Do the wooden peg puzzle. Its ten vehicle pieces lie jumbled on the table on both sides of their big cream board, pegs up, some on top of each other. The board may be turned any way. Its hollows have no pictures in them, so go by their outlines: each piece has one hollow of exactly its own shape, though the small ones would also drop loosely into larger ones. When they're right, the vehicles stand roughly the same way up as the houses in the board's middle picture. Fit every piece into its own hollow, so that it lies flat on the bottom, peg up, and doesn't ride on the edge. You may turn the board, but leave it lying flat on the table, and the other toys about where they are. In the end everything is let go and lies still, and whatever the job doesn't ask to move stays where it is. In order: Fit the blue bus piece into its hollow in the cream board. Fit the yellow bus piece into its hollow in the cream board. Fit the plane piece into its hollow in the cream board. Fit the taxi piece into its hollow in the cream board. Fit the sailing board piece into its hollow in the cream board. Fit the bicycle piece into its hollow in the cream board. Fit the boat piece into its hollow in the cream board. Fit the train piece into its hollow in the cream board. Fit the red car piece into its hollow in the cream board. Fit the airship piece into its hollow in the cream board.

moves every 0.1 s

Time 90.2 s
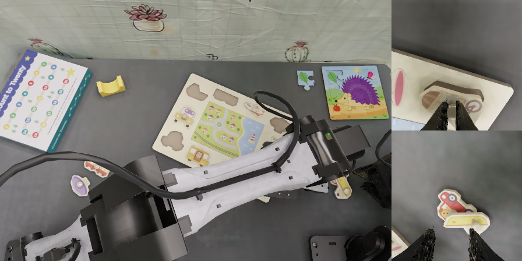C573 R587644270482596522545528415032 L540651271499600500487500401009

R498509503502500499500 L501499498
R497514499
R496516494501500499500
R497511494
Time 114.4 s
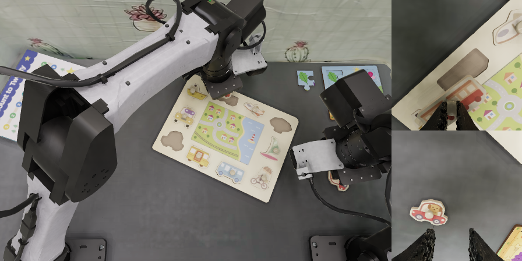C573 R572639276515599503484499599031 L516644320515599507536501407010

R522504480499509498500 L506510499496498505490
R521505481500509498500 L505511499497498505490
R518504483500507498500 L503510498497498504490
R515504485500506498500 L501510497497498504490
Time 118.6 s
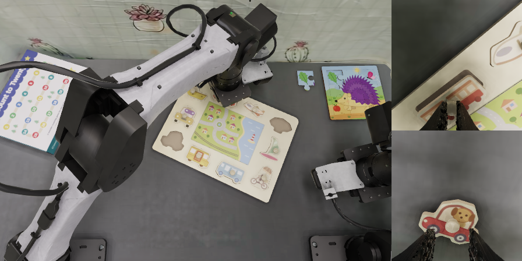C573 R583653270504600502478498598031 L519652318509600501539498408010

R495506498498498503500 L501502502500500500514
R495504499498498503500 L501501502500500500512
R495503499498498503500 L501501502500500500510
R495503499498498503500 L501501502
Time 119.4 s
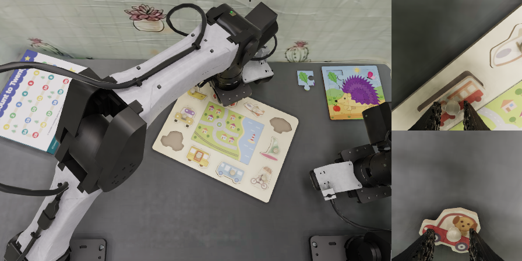C573 R582654269502600501477500597031 L519652318509600502539498408021

L500503500
L499504499
L499504499
L499504499
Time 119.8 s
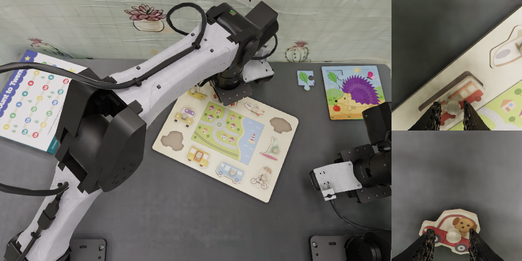C573 R582655269501600500476500597031 L520652319510600502539498408021

L499504500
L499503500
L500502500
hold
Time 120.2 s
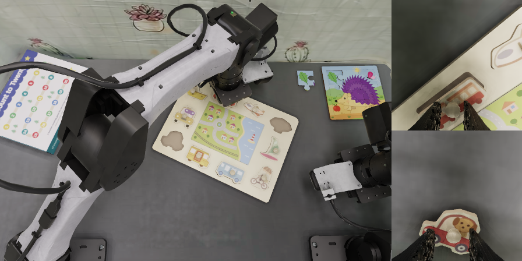C573 R582655269501600500476500597031 L520653319509600501539498408021

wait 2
L501500502501500499510
L503500503502500498510
L503500503503518499506
L503500503505536500500
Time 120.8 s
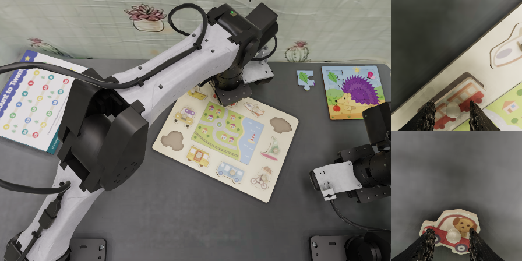C573 R582655269501600500476500597031 L520653319509600502533499406031

L502500503507552501500
L502500503508560501500
L502500503508564501500
L503500503508566501500
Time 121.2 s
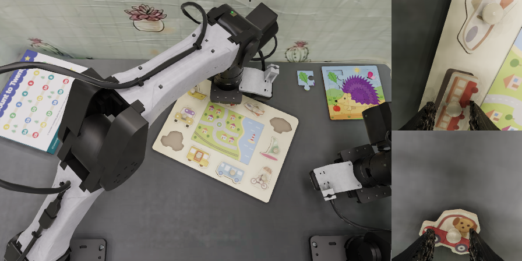C573 R582655269501600500476500597031 L519653319508600502480503402031

L503500503507548501481
L503500503505531500481
L503500503503517499489
L503499503502510499500
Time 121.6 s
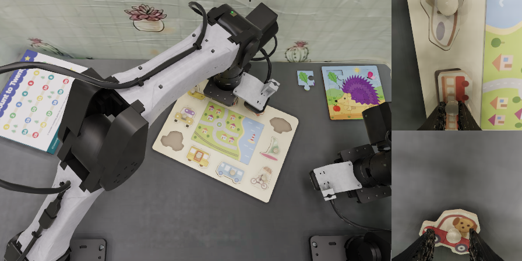C573 R582655269501600500476500597031 L519653319508600502452506413013

L503499503502506498500
L503500502502504498500
L503500502
L502500501
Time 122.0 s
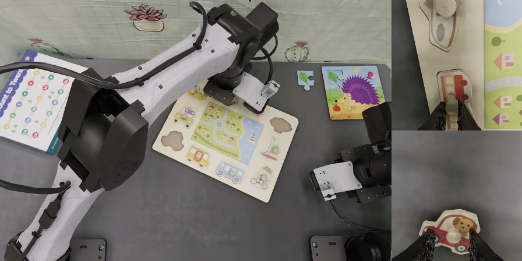C573 R582655269501600500476500597031 L520652320509600503448507415012

L500500500500500499509
L499500499499499500509
L500499499500499500506
hold
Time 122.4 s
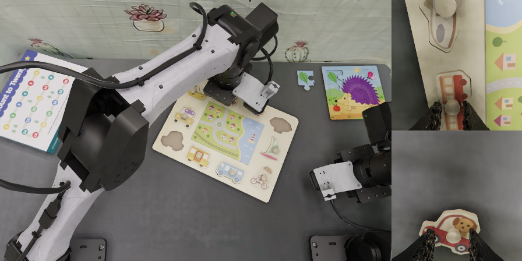C573 R582655269501600500476500597031 L520653320509600503448507415021

hold
hold
hold
hold
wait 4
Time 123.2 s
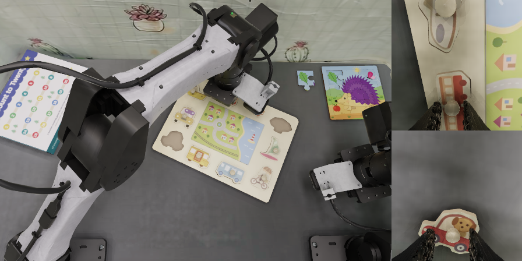C573 R582654269501600501476500597031 L520653320509600503448507415021

hold
hold
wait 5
L501499498499500500510
L502499495499500500510
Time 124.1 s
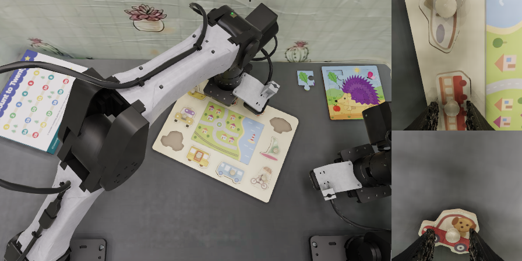C573 R582654269501600501476500597032 L520653320509600503448507415028

L502499496498487500506
L501499496496473499500
L500499498495462498500
L499499499495456498500
